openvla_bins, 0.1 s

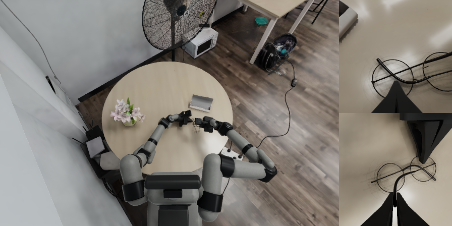R 219 94 1231, -44 22 87, 10 -95 30, 5. L 164 62 1320, 87 22 44, 3 88 -48, 0. Camera 1201, -2 -49 -87

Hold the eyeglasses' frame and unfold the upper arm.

126 119 127 129 125 114 56 128 129 128 128 128 128 0
